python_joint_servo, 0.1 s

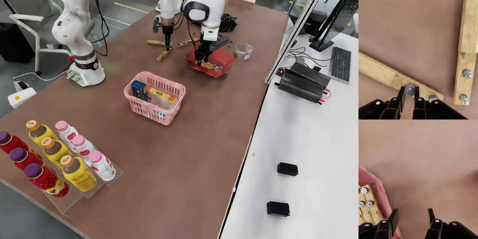R joints 22 25 2 -98 -1 123 47, 598 -249 180, -1 0 -100, -37 -93 1, 50. L joints -34 38 -34 -109 34 138 67, 267 -42 38, 3 -1 -100, -42 91 -2, 19. Camera 847 -1137 852, -22 55 -80, 89 45 6
right.servo_j([0.379, 0.437, 0.043, -1.711, -0.018, 2.142, 0.829])
right.gripper.move(0.050)
left.servo_j([-0.592, 0.669, -0.599, -1.909, 0.591, 2.416, 1.166])
left.gripper.move(0.019)

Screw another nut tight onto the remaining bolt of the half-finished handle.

left.servo_j([-0.584, 0.693, -0.607, -1.897, 0.585, 2.388, 1.223])
left.gripper.move(0.000)
